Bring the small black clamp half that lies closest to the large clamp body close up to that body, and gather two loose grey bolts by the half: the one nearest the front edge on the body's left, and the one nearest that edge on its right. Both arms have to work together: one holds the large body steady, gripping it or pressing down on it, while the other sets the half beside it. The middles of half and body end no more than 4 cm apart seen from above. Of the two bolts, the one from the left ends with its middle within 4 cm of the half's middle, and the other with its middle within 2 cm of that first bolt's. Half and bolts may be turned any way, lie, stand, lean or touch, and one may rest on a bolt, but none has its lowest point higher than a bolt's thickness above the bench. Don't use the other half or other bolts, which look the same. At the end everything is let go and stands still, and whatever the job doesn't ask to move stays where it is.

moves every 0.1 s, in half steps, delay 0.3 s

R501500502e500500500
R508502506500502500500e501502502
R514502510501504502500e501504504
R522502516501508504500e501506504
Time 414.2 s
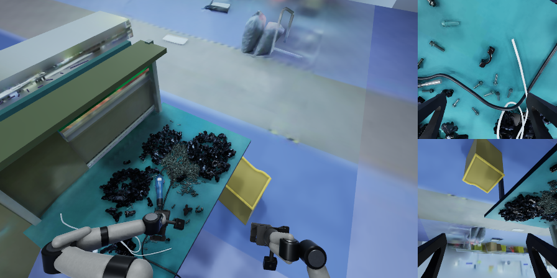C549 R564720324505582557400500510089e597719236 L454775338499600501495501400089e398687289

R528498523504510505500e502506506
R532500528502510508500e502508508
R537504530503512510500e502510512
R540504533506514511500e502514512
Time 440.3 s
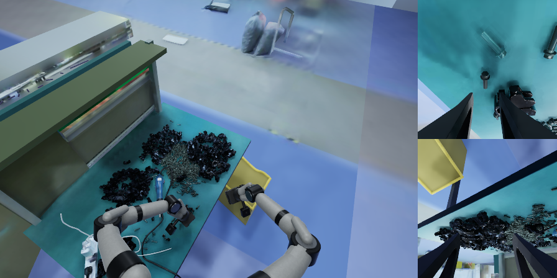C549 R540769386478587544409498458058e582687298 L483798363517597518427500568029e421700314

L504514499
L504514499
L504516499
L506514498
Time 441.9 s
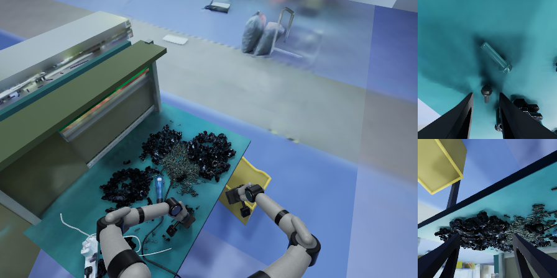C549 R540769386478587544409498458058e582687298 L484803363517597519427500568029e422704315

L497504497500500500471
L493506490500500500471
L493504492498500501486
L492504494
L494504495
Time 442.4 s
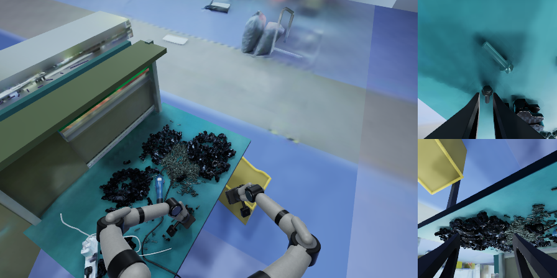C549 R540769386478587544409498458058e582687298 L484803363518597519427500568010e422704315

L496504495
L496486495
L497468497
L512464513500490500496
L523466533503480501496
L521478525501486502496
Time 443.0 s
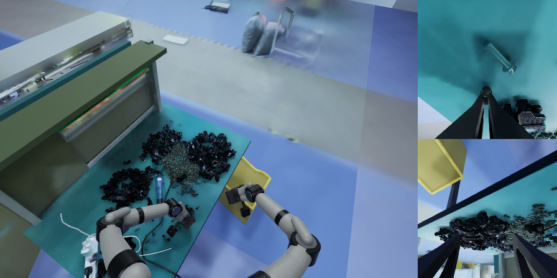C549 R540769386478587544409498458058e582687298 L485803362518597518427501569005e422703315

L521496519501490502496
L517506522501488502496
L522506522500488500496
L521506512498492501496
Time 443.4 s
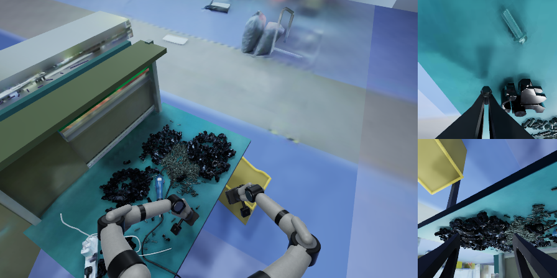C549 R540769386478587544409498458058e582687298 L488798365516597520421501562005e423702316

L511508507
L504508507
L501510504
L501510504
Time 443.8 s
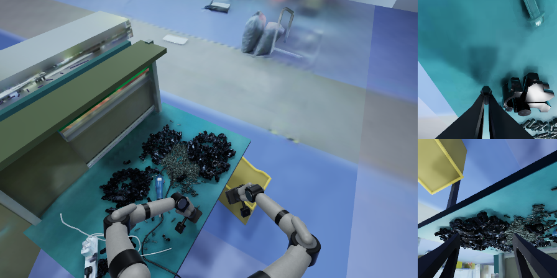C549 R540769386478587544409498458058e582687298 L491800368514597521418500557005e427705318

L502508506
L501508504502498499496
L503504503
L501502504
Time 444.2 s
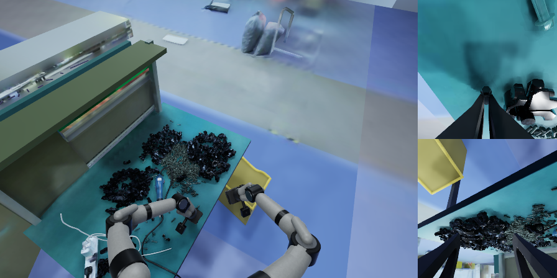C549 R540769386478587544409498458058e582687298 L491803368514597520417500556005e428706318

L501500504
L501500504
L501500504
L501500504
L503500503
L501500504
L501500504
hold
L501500504
L501500504
L503500503
L501500504
L503500503500498500514
L503498503500498500508
L503492503499498498506
L506486500
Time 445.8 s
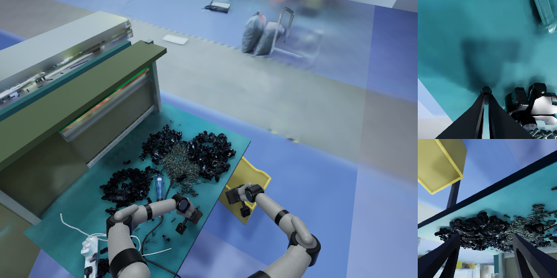C549 R540769386478587544409498458058e582687298 L491804368514597520417500556005e428707318

L503476503
L501468504
L498460521
L498458534
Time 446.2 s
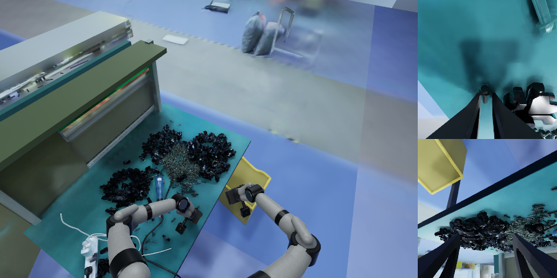C549 R540769386478587544409498458058e582687298 L492803368514597520417501555013e428707318

L507466542
L511480543
L517486532500502500500
L512488525
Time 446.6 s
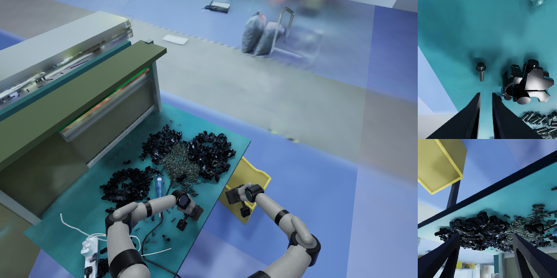C549 R540769386478587544409498458058e582687298 L492797372514597521416501555013e429704319

L507490521
L506492519
L505496515
L505496515
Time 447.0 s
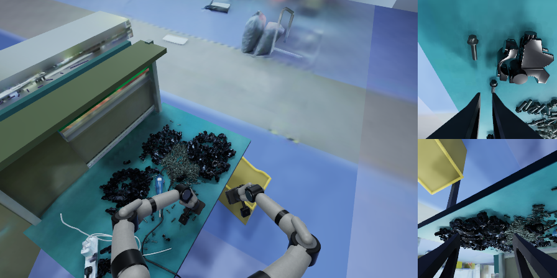C549 R540769386478587544409498458058e582687298 L495795378514597520416501555013e433704321

L504498511
L504498511
L506498511
L506498511
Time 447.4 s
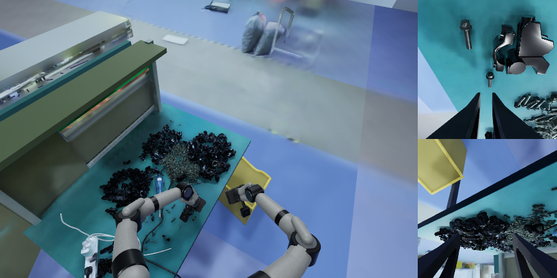C549 R540769386478587544409498458058e582687298 L495795381514597521416500555013e436705322

L504498505
hold
hold
hold
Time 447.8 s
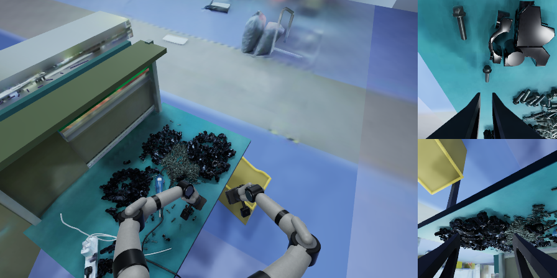C549 R540769386478587544409498458058e582687298 L496795383514597522416500555013e438705323

hold
hold
hold
L501514502500502500518
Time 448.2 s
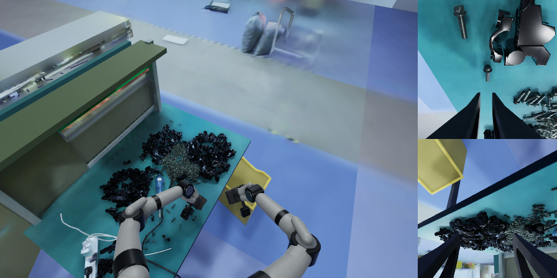C549 R540769386478587544409498458058e582687298 L496795383514597521416500555013e438705323

L501524502500502500518
L502530499500500500510
L504518499
L504512501
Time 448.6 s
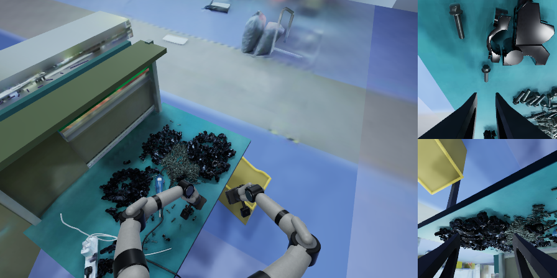C549 R540769386478587544409498458058e582687298 L496796384514597521417500556025e439706323

L505512503
L505514503
L504514501
L503512503
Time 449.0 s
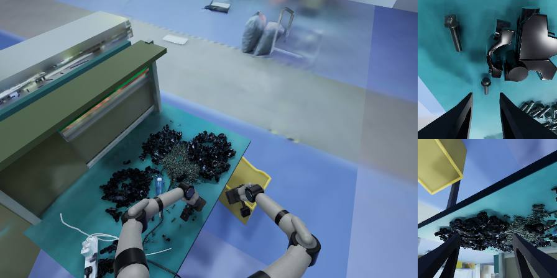C549 R540769386478587544409498458058e582687298 L496800383513597520417500556029e440708323

L503510503
L503510503
L503506503
L503502503
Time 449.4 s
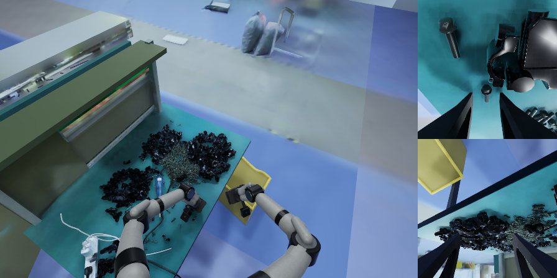C549 R540769386478587544409498458058e582687298 L496803383513597520417500556029e441710323

L503502503
L503504501
L503502501
L503502501
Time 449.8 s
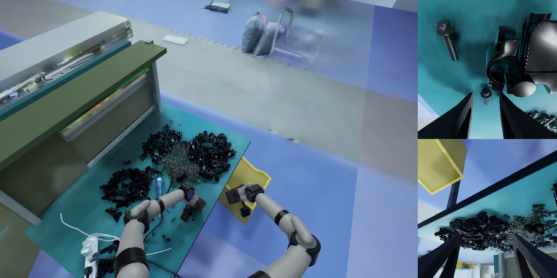C549 R540769386478587544409498458058e582687298 L496804383514597520417500556029e442710323

L503502501
L503502501
L503502501
L503502501
L503502501
L503502501
L503502501
L503502501502500499471
L503500501502500499471
L498498501500500500485
L494498502
L494500500
L494500500
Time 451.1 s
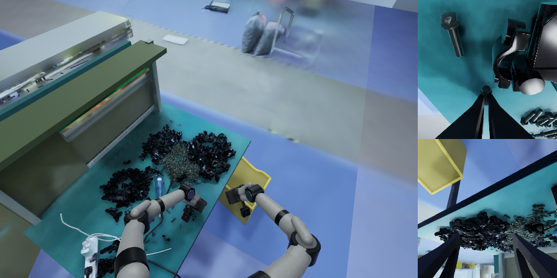C549 R540769386478587544409498458058e582687298 L497803383515597520417501556005e442710323

L496480495
L496460489
L492460463
L486472448
L483490453
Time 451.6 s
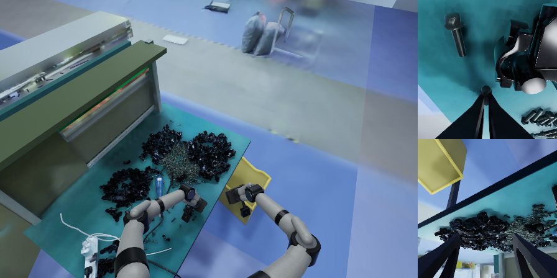C549 R540769386478587544409498458058e582687298 L498802383516597521417502556005e440710323

L483500461
L490502463
L489504459
L490504468
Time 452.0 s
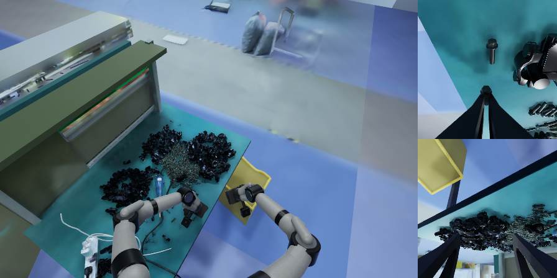C549 R540769386478587544409498458058e582687298 L498797374515597521417501556005e433706321

L488502481
L490508488
L491512492
L491516490
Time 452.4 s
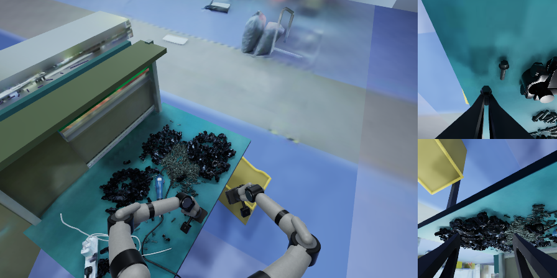C549 R540769386478587544409498458058e582687298 L498798367515597521417501556005e429705319

L493516490
L493512492
L492512494
L492512494
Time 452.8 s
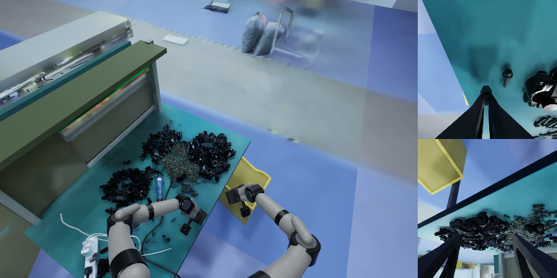C549 R540769386478587544409498458058e582687298 L498800366516597521417501556005e429706319

L494510494
L494506495
L493502498
L493502498
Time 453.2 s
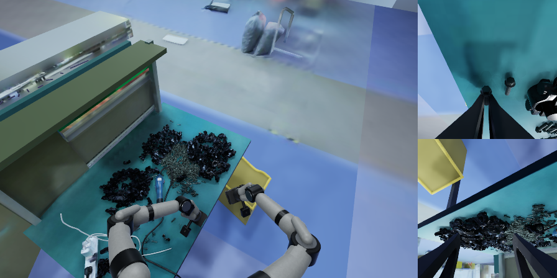C549 R540769386478587544409498458058e582687298 L498801365515597521417501556005e429707318

L493502498
L495500497
L495502497
L493502498
L493502498
L493502498
L493502498
L496500499
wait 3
